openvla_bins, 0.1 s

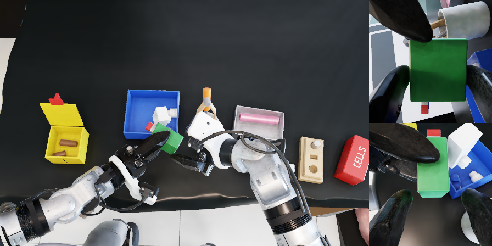R -2 42 662, -74 -10 67, 46 -79 40, 49. L -46 36 672, 76 -53 38, -22 34 91, 52. Camera 740, 0 -38 -92

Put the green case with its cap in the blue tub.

128 129 128 128 128 128 178 128 128 128 128 128 128 148
